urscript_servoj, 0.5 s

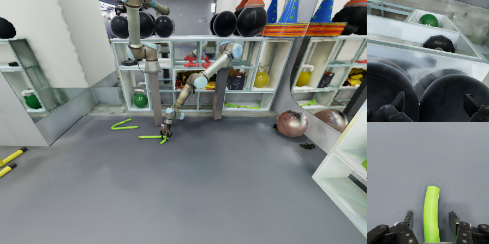R joints 189 37 20 -169 -72 142, -333 325 5, -37 30 -88, 63 78 0, 56. L joints 109 -115 106 -110 -100 18, 373 590 1046, 49 0 -87, 1 100 1, 88. Camera -1538 341 971, 83 -15 -54, -18 -98 -1
servoj([3.3026, 0.6413, 0.3570, -2.9473, -1.2490, 2.4803]) # right
rq_move(92) # right
servoj([1.9022, -1.9990, 1.8511, -1.9239, -1.7376, 0.3149]) # left
rq_move(0) # left

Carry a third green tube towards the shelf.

servoj([3.3073, 0.6837, 0.2751, -2.9091, -1.2514, 2.4843]) # right
rq_move(93) # right
